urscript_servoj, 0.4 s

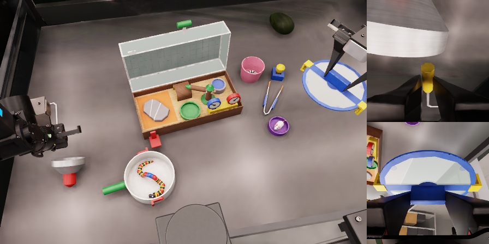R joints -30 134 84 -68 -20 -150, 287 -349 272, -23 50 -84, -91 -42 0, 46. L joints 7 159 67 31 3 6, 418 296 49, 46 0 -89, -2 100 -1, 15. Camera 32 38 713, 47 -11 -88, -24 -97 0
servoj([-0.5241, 2.3353, 1.4721, -1.1944, -0.3422, -2.6143]) # right
rq_move(115) # right
servoj([0.1239, 2.7786, 1.1708, 0.5409, 0.0596, 0.1050]) # left
rq_move(210) # left

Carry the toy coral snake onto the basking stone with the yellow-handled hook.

rq_move(254) # right
servoj([0.0992, 2.5896, 1.0412, 0.4569, 0.0456, 0.1607]) # left
rq_move(255) # left
